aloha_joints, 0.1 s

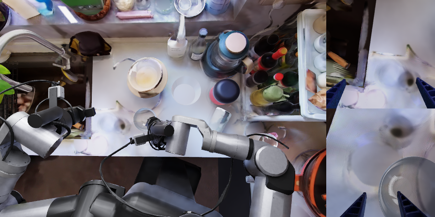R joints -86 -15 81 -94 -81 55 -121, 206 196 293, -21 47 -85, 81 58 12, 45. L joints 50 68 63 -139 82 88 43, 195 462 423, 26 16 -95, 51 -86 -1, 103. Camera 285 108 1149, 4 7 -100, 35 -94 -5
[0.870, 1.194, 1.105, -2.426, 1.428, 1.533, 0.743, 1.00, -1.500, -0.269, 1.407, -1.649, -1.405, 0.952, -2.106, 0.43]

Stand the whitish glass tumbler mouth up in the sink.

[0.870, 1.194, 1.105, -2.426, 1.428, 1.533, 0.743, 1.00, -1.553, -0.371, 1.342, -1.786, -1.462, 1.011, -2.066, 0.43]
